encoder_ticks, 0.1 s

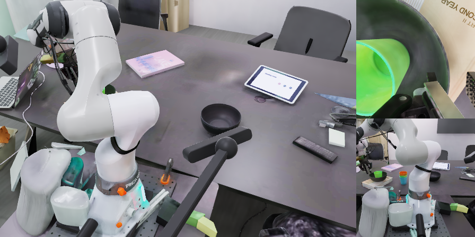R joints 38 49 12 -76 -19 108 62, 488 462 123, -6 -28 -96, 11 95 -29, 33. Camera -571 -378 899, 75 26 -61, 33 -95 0
2475,2601,2187,1184,1831,3274,2751,33

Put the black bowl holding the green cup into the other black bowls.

2470,2598,2182,1144,1819,3326,2758,33
